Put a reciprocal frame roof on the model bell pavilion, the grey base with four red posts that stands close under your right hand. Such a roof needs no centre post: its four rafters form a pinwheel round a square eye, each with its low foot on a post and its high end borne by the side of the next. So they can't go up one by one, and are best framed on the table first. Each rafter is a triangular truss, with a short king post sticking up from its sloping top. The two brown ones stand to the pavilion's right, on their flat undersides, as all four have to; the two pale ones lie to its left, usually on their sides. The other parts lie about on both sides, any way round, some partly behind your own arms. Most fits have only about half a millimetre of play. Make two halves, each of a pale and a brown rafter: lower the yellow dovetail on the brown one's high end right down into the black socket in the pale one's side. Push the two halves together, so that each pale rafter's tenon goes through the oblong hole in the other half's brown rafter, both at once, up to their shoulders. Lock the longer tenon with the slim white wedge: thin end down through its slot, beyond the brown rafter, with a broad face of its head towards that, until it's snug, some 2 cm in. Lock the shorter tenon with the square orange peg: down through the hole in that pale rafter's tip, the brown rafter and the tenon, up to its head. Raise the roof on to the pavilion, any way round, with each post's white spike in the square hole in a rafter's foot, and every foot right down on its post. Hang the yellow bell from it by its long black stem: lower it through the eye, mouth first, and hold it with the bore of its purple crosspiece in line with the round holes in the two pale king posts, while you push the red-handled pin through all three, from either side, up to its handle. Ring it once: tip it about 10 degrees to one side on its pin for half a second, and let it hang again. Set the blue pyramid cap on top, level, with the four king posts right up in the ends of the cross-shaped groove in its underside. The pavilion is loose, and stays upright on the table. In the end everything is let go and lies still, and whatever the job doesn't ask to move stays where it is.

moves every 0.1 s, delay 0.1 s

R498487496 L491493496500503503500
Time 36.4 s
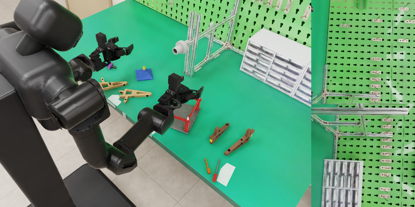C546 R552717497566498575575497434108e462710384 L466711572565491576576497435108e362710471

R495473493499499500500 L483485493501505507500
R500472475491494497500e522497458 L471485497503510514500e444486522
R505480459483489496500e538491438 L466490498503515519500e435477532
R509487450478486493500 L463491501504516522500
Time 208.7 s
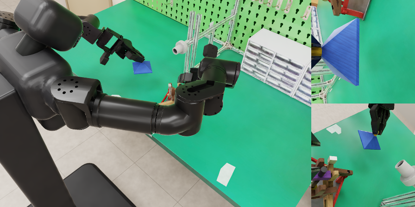C546 R533701475452556567584553516033e524638369 L489715533575565511486500599013e366660530

R519522471520499515500 L528467449500503499490
R518523466516498511500 L530469450500503499490
R514523465512498507500 L531469450500503499490
R508515478506499503500 L533472450500503499490
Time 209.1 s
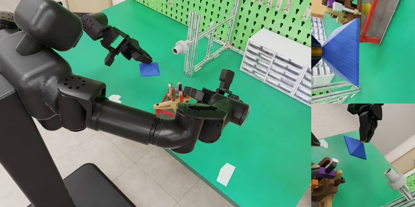C546 R539706465442530576574559533033e523648364 L499704515575565509488500599013e377660530

R503510491 L536474450500503499490e548504488
L540480453500503499490e551504484
L543483454500503499490
L546494462
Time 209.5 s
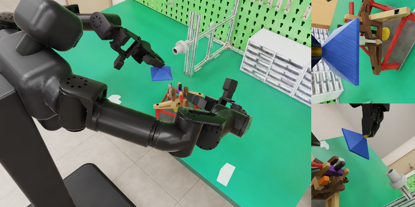C546 R540709461442527577573559535033e522651363 L516694494576564507491500600013e398661523

L550503468500502500490
L543511480
L534513489500501501490
L518510496
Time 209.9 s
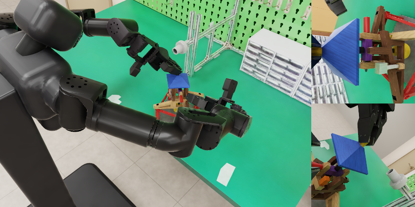C546 R540709461441527576573559535033e522651363 L533697484576564505494500600013e413659515

L505504498
hold
hold
L499505501
L499509501500501500490
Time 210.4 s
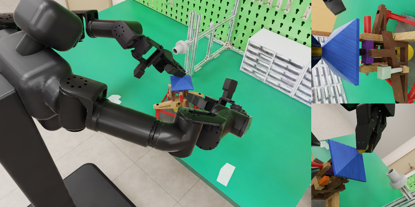C546 R540709461442527577573559535033e522651363 L534697484576564505494500600013e416659513

L498509501
L498509500
L499509499
L499509498
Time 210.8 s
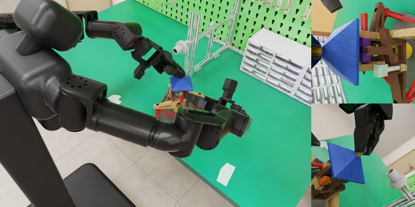C546 R540709461442527577573559535033e522651363 L534700485577564504495500600013e415660514

L499509499e500498501
L499509499e500497502
L499508501
L500504501
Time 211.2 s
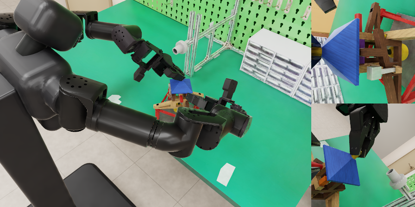C546 R540709461442527577573559535033e522651363 L534703484576564504495500600013e414660514

L500502501
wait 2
L499502500
L499503500
L499504499
L499505498
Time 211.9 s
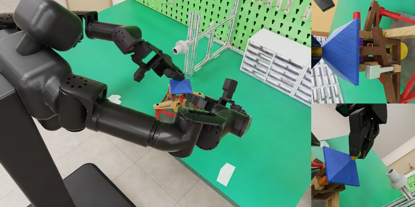C546 R540709461442527577573559535033e522651363 L534704485576564505494500600013e414660514

L499506498
L499506499
L499506499
L499507499
